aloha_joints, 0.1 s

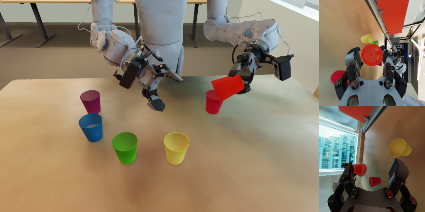R joints -66 -84 68 -90 -21 17 36, 535 27 197, 66 68 -32, 10 -50 -86, 104. L joints 85 -84 -108 -104 19 5 -64, 470 231 201, 73 -59 -35, 4 -47 88, 60. Camera 972 -17 509, -78 2 -62, 2 100 1
[1.487, -1.468, -1.886, -1.823, 0.326, 0.096, -1.112, 0.50, -1.160, -1.473, 1.187, -1.576, -0.375, 0.288, 0.633, 0.86]

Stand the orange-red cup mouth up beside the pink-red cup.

[1.423, -1.575, -1.857, -1.720, 0.233, 0.076, -1.087, 0.38, -1.271, -1.523, 1.288, -1.617, -0.226, 0.215, 0.613, 0.86]
